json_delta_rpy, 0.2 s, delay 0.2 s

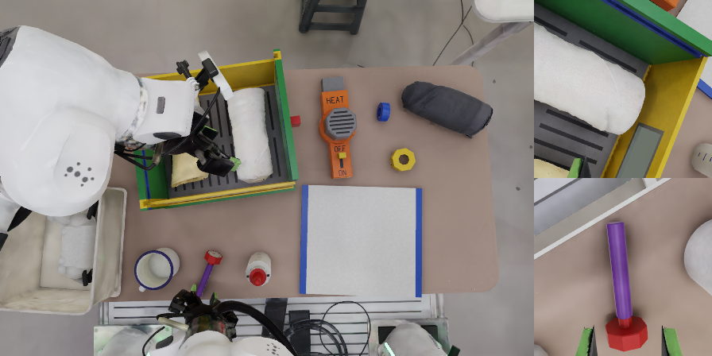R 232 147 119, 14 23 -96, 41 87 27, 45. L 534 75 273, -12 -50 -86, -71 -56 42, 77. Camera 451 -5 845, 6 1 -100, -2 -100 -1

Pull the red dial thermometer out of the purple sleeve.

{"right": {"position": {"x": 0.5, "y": -0.1, "z": -0.8}, "rotation": {"roll": 0.0, "pitch": -0.5, "yaw": 0.0}}, "left": {"position": {"x": -8.5, "y": 3.7, "z": 4.9}, "rotation": {"roll": -2.9, "pitch": -1.6, "yaw": -6.7}, "grip": 0.90}}
